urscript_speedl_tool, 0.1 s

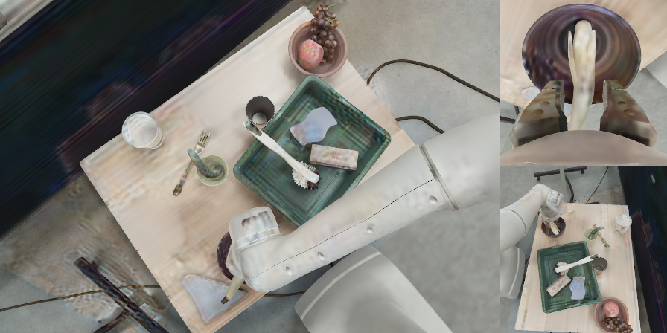R -22 783 -163, -10 95 -29, 96 1 -28, 45. Camera 888, -1 100 9, 100 1 0

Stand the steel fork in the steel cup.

speedl(in_tool([-0.007, -0.017, -0.059, -0.02, 0.17, 0.06]), a=5)
rq_move(175)
